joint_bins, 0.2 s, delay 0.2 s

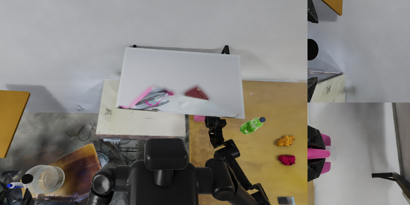R joints 32 -42 1 -125 -40 -5 -19, 463 -303 224, 99 6 -10, 5 -99 -9, 16. L joints 66 17 85 -75 58 -4 -84, -32 697 337, 97 2 -25, 2 -100 -1, 94. Camera -2 25 1338, 38 2 -92, 2 -100 -1

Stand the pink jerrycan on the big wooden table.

142 131 110 129 128 126 138 0 128 128 128 128 128 128 128 255
